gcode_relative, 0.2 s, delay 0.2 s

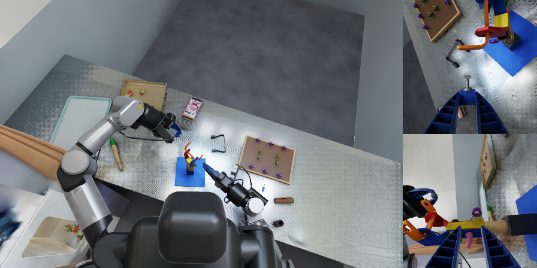R 347 -67 166, 68 73 -6, -5 -3 -100, 27. L 475 65 267, 0 -57 -82, -62 64 -45, 21. Camera 30 -36 1193, 43 -1 -90, 1 -100 2

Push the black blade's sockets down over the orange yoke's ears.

T1 G91 G1 X10.4 Y-15.9 Z-2.9 A-9.4 B-2.6 C0.0 S25.8
T2 G91 G1 X0.2 Y0.2 Z0.2 A0.0 B0.0 C0.0 S0.0
